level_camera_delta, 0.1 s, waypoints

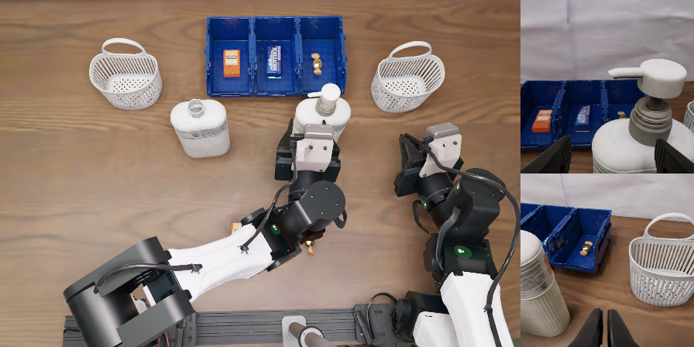R 263 729 286, -25 32 92, 97 3 25, 6. L 87 699 299, 6 12 99, 100 -3 -6, 51. Camera 908, 1 96 29, 100 -1 0

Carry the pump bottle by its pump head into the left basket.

R497486495505489499501 L515504499501497504509
